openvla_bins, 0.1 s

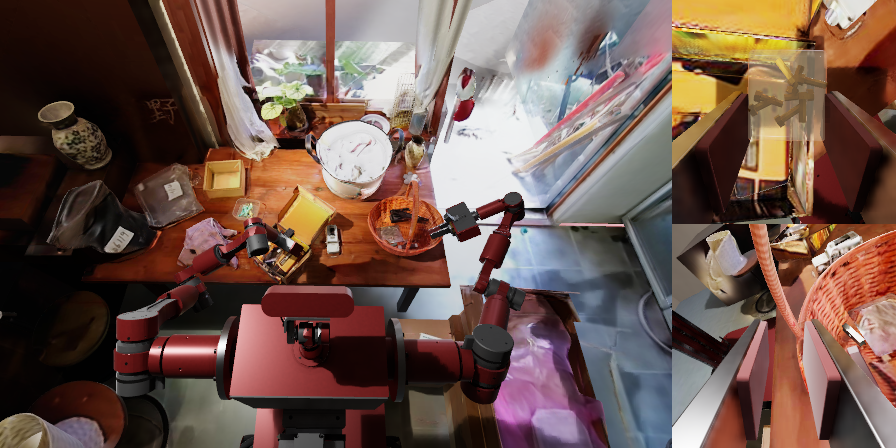R 350 34 1325, -88 40 26, 0 -55 84, 18. L -162 87 1369, 31 30 90, 81 42 -41, 36. Camera 1350, 1 -51 -86

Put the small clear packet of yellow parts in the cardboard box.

128 126 130 132 127 124 49 127 129 130 128 126 130 66
